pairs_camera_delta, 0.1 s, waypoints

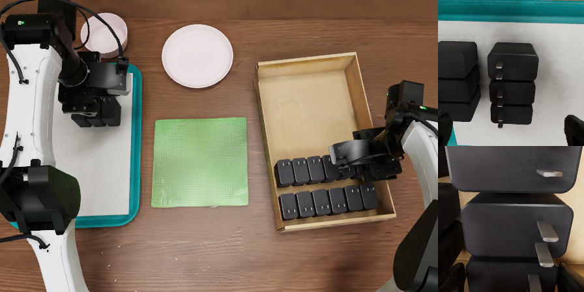R 331 36 842, -1 30 95, -13 -95 29, 67. L -276 -114 799, -2 24 97, 3 97 -24, 82. Camera 877, 1 -28 -96

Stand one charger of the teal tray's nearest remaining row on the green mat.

R: position x=+0 y=-27 z=-54 rotation rx=+0.4 ry=+0.5 rz=+0.5 grip=-1 | L: position x=-2 y=-3 z=-12 rotation rx=+1.7 ry=-0.5 rz=-0.2 grip=+1
